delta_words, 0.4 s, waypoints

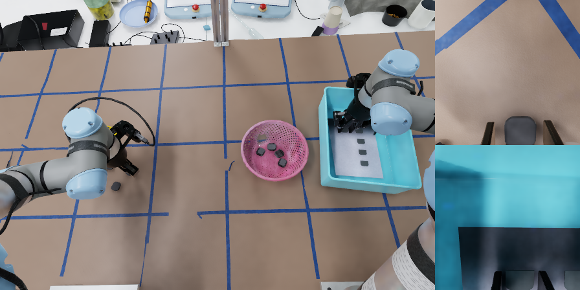R 395 788 416, 0 100 -1, 100 0 -9, 34. L -329 789 285, 0 100 1, 82 1 -57, 42. Camera 806, -4 91 42, 100 5 0

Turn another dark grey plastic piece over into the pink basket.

R down 1 away 2 ccw 1 close 17 L down 3 near 1 tipaway 0 close 40
